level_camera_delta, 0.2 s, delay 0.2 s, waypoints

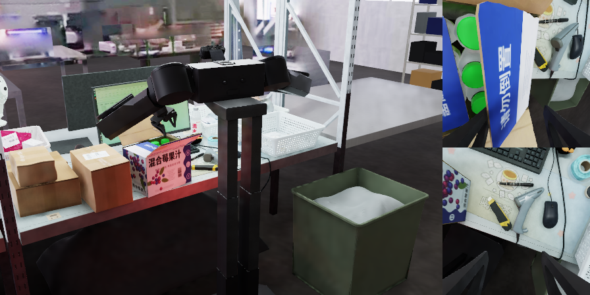R 6 551 2099, -28 94 20, 57 0 82, 63. L -239 617 1931, 29 91 30, 62 -41 67, 61. Base. Camera 876, 0 34 94, 100 0 0

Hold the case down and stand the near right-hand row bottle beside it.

R500500500500500499501 L557469542499502501499 B500500499
